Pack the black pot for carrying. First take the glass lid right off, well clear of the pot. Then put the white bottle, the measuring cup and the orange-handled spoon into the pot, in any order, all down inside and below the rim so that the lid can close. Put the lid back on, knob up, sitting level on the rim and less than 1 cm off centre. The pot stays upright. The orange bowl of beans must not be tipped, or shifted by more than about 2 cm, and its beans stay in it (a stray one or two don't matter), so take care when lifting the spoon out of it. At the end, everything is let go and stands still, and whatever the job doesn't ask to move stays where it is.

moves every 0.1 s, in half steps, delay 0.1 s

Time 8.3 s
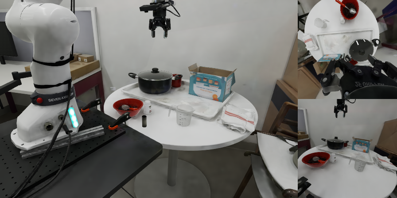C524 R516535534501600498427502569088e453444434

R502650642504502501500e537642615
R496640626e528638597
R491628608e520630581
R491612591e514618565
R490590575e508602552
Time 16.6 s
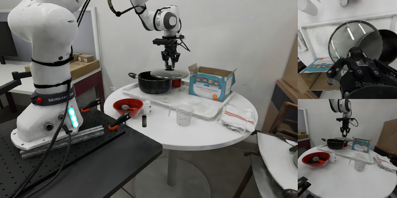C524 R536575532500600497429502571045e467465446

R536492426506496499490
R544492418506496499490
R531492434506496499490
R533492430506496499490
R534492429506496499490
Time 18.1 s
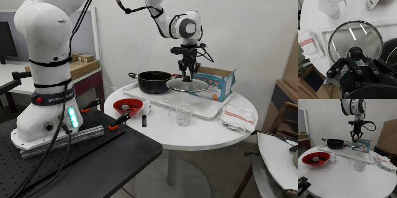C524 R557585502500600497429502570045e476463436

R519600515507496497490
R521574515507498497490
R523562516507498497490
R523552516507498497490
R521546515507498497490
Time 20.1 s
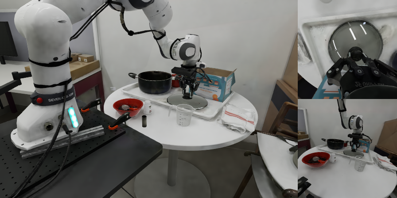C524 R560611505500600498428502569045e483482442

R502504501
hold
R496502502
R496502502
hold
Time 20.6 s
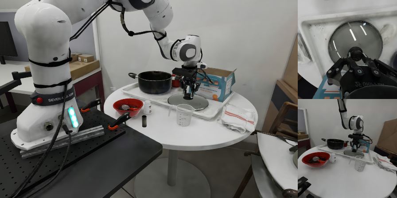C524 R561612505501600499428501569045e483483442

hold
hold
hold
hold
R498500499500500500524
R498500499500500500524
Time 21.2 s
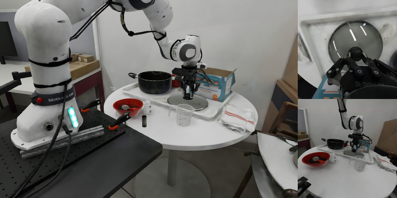C524 R560612505500600499428501569045e483483442

R498500499500500500524
R498500496500500500517
R496502495499500502508
R495502497
R495502497
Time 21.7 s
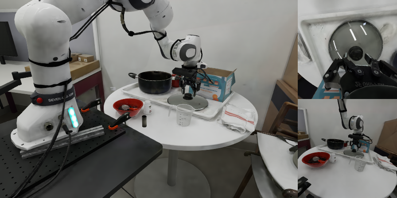C524 R561612506501600500428501569069e483482442

R495502497
R495502497
R495502497
R495502497
R495502497
R495470494
R493436493
R477408484496490502500
R462390471494482505500
R438392455490468508500
R420402443484458509500
R411422435483454508500
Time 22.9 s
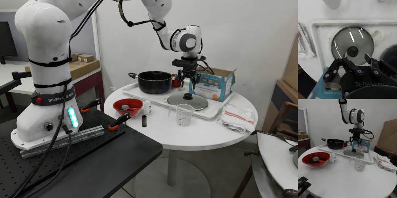C524 R557598504498600498421499561069e480472439

R408438430481452506500
R425454439485462504500
R426464438483462503495
R425470436483462503495
R434476445484466501500
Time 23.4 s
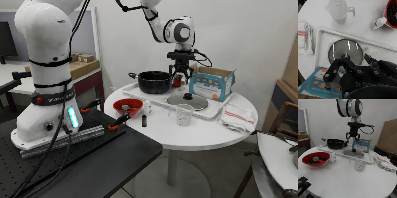C524 R543590494494599488408499538066e474459435

R429478444486464500500
R427480440484462499500
R435482446487466498500
R432482444485464497500
R430482443486462495500
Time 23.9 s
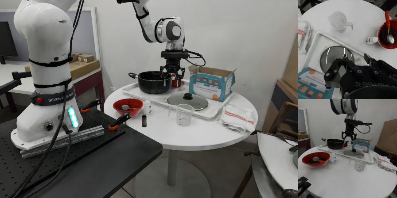C524 R529589484494597477401498515064e468451432

R439484451489466495500
R435484450489464495500
R433484449490460493500
R443486456491466492500
R438486453491464492495
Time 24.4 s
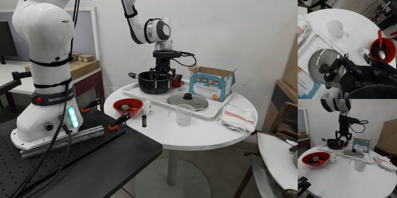C524 R516588475500594467400497492064e461445429

R436484452491460492495
R444484457494464491500
R440486457494464491500
R437488454492460490500
R445488460494466491500
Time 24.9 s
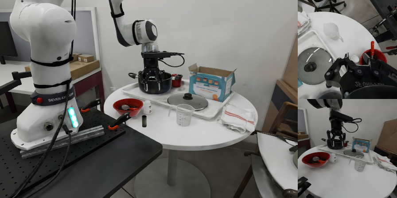C524 R504588466510591460405497469059e455440427

R439496461498474492500
R438502460501482491500
R438506460502486489500
R443510463504492491500
R452510472506496492500
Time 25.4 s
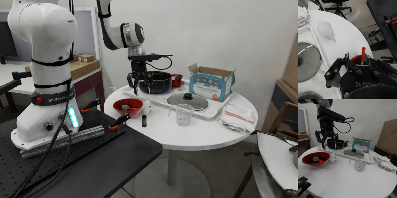C524 R493591458516589458410496456059e450437424

R461508478507498493500
R473504486507500493500
R480502491507502493500
R485500497507502493500
R488498499507502493500
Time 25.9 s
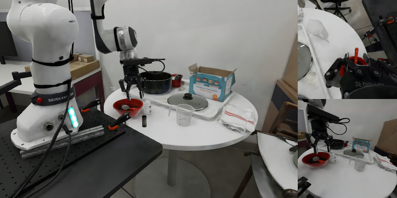C524 R485594452517589458411496455059e448436424

R490498500507502493500
R490498500508502491500
R490498500508500491500
R493498503507500493500
R498494506507502493500
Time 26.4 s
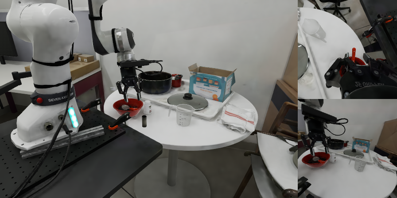C524 R482595450518589458411496455059e448436424

R503492509509502494500
R505492511509502494500
R505492511507502493500
R505492511507502493500
R506492509506502495500
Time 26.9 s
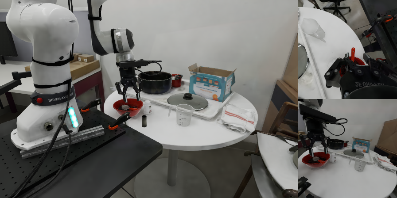C524 R481595450518589459411498455059e448435424

R504494505
R502496501
hold
hold
hold
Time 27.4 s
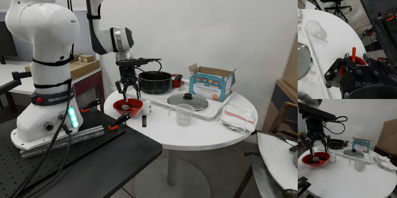C524 R482594451520590461410500456059e447435423

hold
hold
R506530492500496500480
R512558482500494500480
R515584471499494502483
R510576475498496503494
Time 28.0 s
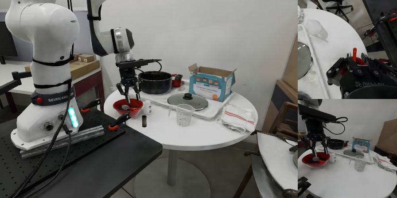C524 R483597450522590462411502454042e448436424

R505556486
R504534501
R509518511
R511512512
R509512511
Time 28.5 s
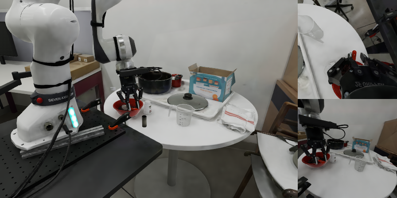C524 R483604446521590462412500453039e452439428

R505512506
R502512504498500499460
R502508501498500499460
R500504500498500499463
R500500500500500500474
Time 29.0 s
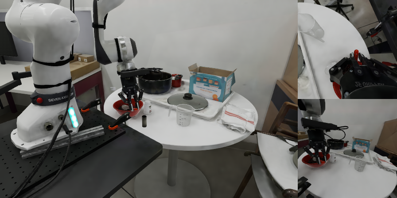C524 R484605447521590461412500452017e452441430

R500498500500500500483
R498498499500500500483
R498498499500500500483
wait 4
R501478496
R502458494
R504420491
R504384483
R499350480
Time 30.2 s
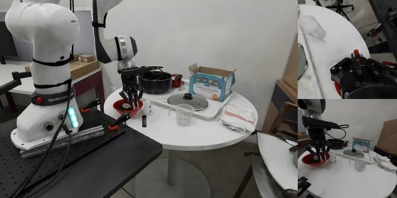C524 R485602448522590461412501453016e451439427

R495328479
R489364478
R487410477
R484454474
R484482474498500506490
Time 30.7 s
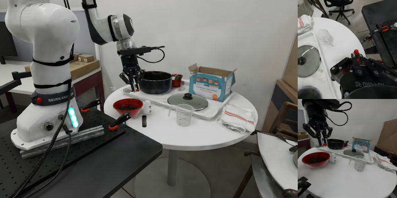C524 R487581448524590462412503453016e439429410

R487492479497500508490
R490492483498500506490
R496490488
R497490493
R498492496
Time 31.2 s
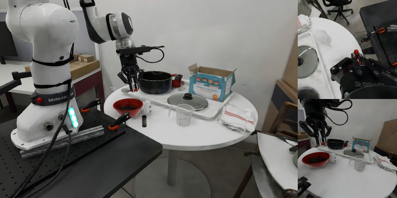C524 R485580446521590462412501453016e438428407

R498494499
hold
hold
hold
hold
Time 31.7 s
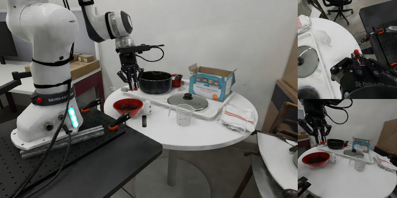C524 R485578445521590462412501452016e437427406

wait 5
R509504530502502501490
R517504560503506502490
R525506587505506503490
R531508604505506503490
R531514606502508504490
R524516582499506504490
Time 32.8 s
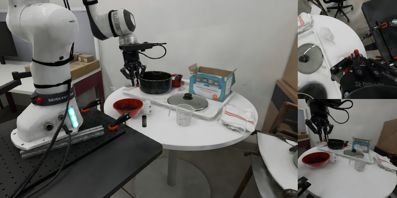C524 R488577457519592466410502456016e439429410

R524518582498506503490
R525518587501506503490
R527516599502506504490
R522514581
R524516582501504503490
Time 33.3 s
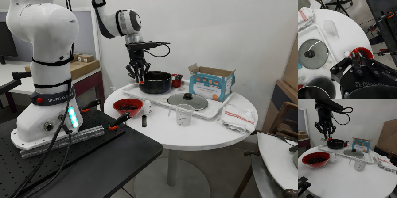C524 R491578470515593467408501460016e444432418

R525516587501506503490
R527516599501506503490
R522516581
R523518583501504503490
R525518587502506501490
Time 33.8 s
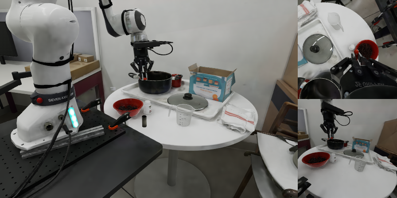C524 R496578485513594470407501463016e448437426

R528518597503508502490
R523516579502506501490
R524518582501506503490
R525520587501506503490
R528520601503508502490
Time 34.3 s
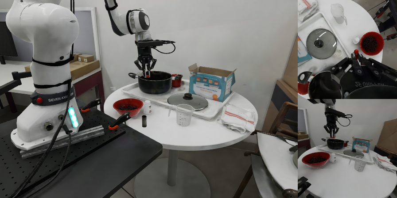C524 R499578499510596473405501468016e451442432

R524520582
R525522585502506501490
R527522589502506501490
R529520600502508501490
R524520582
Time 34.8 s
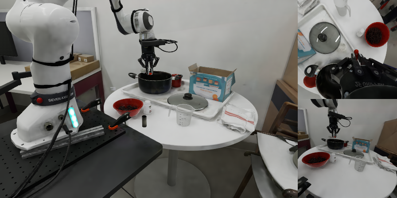C524 R503578512508597476404501471016e455448438

R523522586502506501490
R526524590502508501490
R529524602502508501490
R526524583500506500490
R525530587503508499490
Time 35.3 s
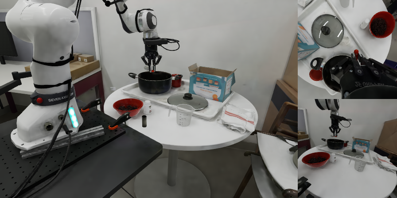C524 R507578526506598479403500475016e458456445

R526538590503510499490
R528540601504510501490
R522538581503510499490
R519562564501508498490
R515586549499506497490
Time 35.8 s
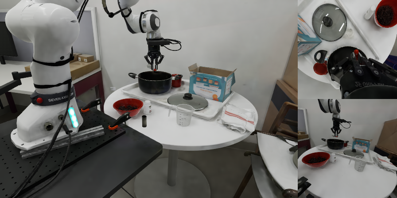C524 R510580539503598482403499478016e461467452

R512606542497506498490
R508618534498506496490
R507624529498504496490
R507618524499504494490
R509596523500504493490
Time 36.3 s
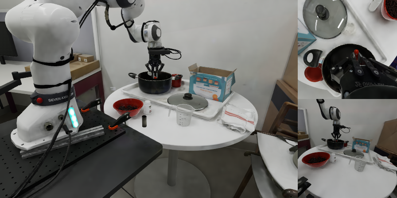C524 R511598542501598481402497479016e464480457

R511584522501504491490
R513572521501504491490
R511566520501502491490
R512562518501502491490
R510556517501502491490
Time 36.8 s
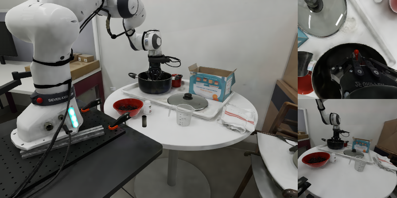C524 R511607543500598481402496479016e465488459

R511552515501502491490
R511546515501502491490
R511544515501502491490
R510544514501502491490
R510544514501502491490
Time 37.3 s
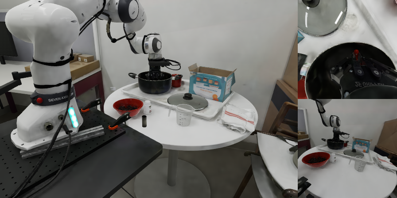C524 R511612543500598481402496480016e465492460

R511540512501502491490
R509534511501502491490
R509530511500502490490
R509526511500502490490
R509524511500502490490
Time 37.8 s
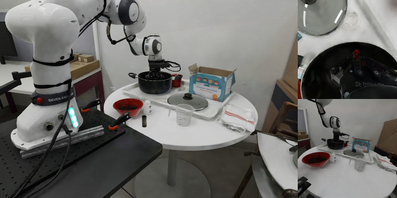C524 R511614544500598481402496480016e465494460

R509524511500502490490
R509522508500500490490
R507518507500500493490
R508510503
R507502500
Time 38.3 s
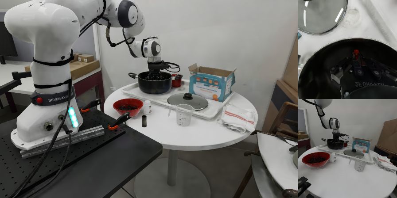C524 R511617545503598481402500480016e464497462

R505500496
R503498495
R501498496
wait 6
R497498498
R497498498
R496498499500500500519
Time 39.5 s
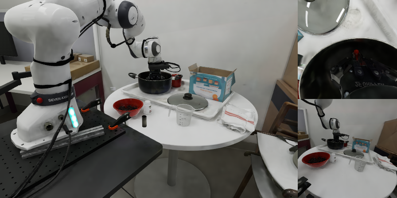C524 R513617545504598481402501481016e464498462

R496498499500500500519
R496498499500500500519
R496498499500500500510
R496498499
R496496499
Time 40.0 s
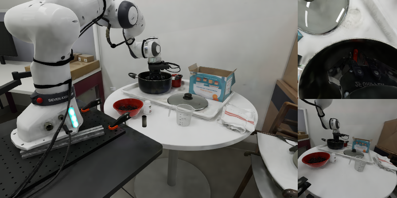C524 R512618545504598481402501480036e464498462

R497496501
R498496499
hold
hold
hold
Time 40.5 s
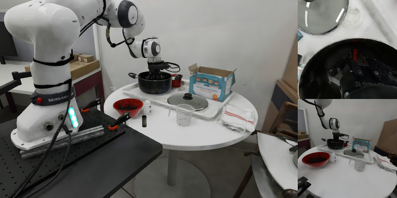C524 R512617545504598481402501481035e464497462

R501468506
R499436512
R499390519
R496358519
R494352505
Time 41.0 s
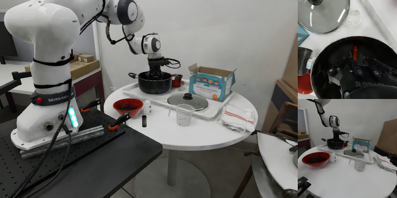C524 R513609548505598483402502481035e463493461

R490358493
R486400471497484505505
R483438454498468506505
R480472433498452506509
R483490423503446507505
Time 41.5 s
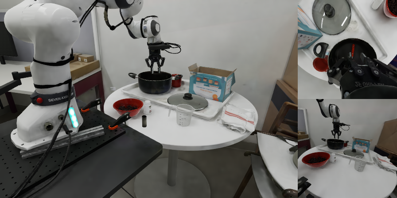C524 R512586547507598484404502471041e462476456

R482498413505442506509
R481498407505440506505
R482494403505440506510
R481490404505440506506
R481490404504440508510
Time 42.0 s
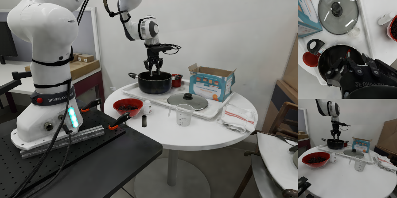C524 R510588534509599489418501442053e463463448

R483490408504440508505
R486490411504440508509
R487490413507442507505
R490490416507442507510
R492490417505442506505
